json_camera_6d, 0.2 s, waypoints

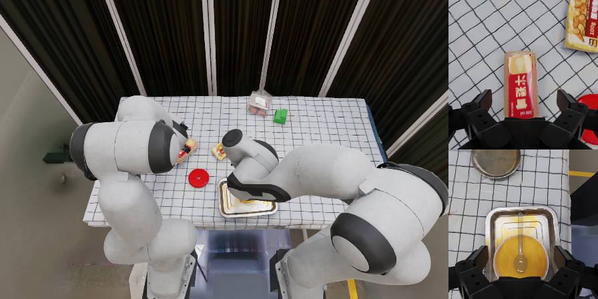R 129 127 1052, 32 49 81, 3 85 -53, 85. L -197 -21 1213, 23 24 94, 77 55 -33, 85. Camera 1120, 0 -52 -85
{"right": {"position": [0.129, 0.127, 1.052], "rotation": [0.946, -0.197, -0.258, 0.032, 0.847, -0.531], "gripper": 0.085}, "left": {"position": [-0.197, -0.021, 1.213], "rotation": [0.598, -0.800, 0.056, 0.767, 0.550, -0.329], "gripper": 0.085}}

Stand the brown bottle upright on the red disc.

{"right": {"position": [0.129, 0.127, 1.052], "rotation": [0.946, -0.197, -0.258, 0.032, 0.847, -0.531], "gripper": 0.085}, "left": {"position": [-0.196, -0.024, 1.229], "rotation": [0.580, -0.813, 0.058, 0.780, 0.534, -0.326], "gripper": 0.085}}
